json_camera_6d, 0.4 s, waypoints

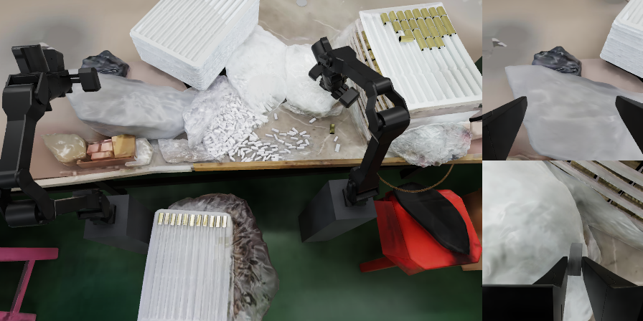R 337 -248 1067, 34 14 93, 63 70 -34, 12. L -488 -246 864, -6 -45 89, 100 -7 3, 86. Camera 989, -1 -38 -92
{"right": {"position": [0.337, -0.248, 1.067], "rotation": [0.697, -0.701, -0.152, 0.629, 0.699, -0.339], "gripper": 0.012}, "left": {"position": [-0.488, -0.246, 0.864], "rotation": [-0.048, -0.889, -0.455, 0.997, -0.069, 0.030], "gripper": 0.086}}

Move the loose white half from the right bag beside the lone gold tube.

{"right": {"position": [0.340, -0.234, 1.049], "rotation": [0.697, -0.703, -0.142, 0.627, 0.693, -0.355], "gripper": 0.007}, "left": {"position": [-0.488, -0.246, 0.863], "rotation": [-0.049, -0.889, -0.455, 0.997, -0.070, 0.030], "gripper": 0.086}}
